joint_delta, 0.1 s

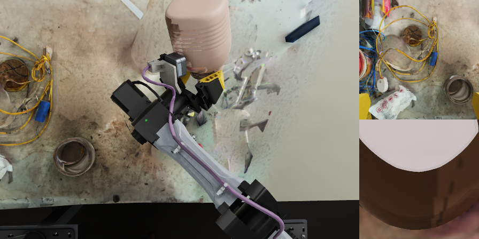R joints 45 132 104 -60 83 43, 427 -106 156, 71 -69 -13, -43 -57 70, 78. L joints 12 78 98 -82 7 11, 282 347 308, 48 -2 -88, -3 -100 1, 93. Camera 299 6 860, 2 -8 -100, 0 -100 8

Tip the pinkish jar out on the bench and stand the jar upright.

R481446451450479194459
